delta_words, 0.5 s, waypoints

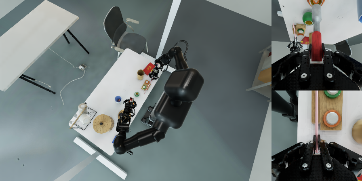R 200 1256 528, -16 94 -29, -87 0 49, 7. L -42 1110 252, 17 61 77, -97 -2 23, 26. Camera 1297, 0 95 30, 100 0 0

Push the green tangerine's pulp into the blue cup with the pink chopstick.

R down 10 near 1 tipaway 0 open 23 L up 1 away 1 close 20
